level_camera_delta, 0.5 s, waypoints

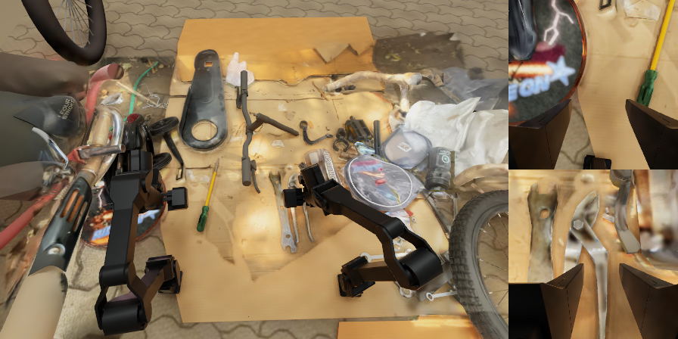R 200 855 430, -8 86 50, 99 3 12, 35. L -270 751 337, -3 97 25, 99 0 12, 54. Camera 896, 2 85 53, 100 -2 0

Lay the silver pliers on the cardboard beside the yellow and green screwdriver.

R500533499499499500471 L500500500500500500499
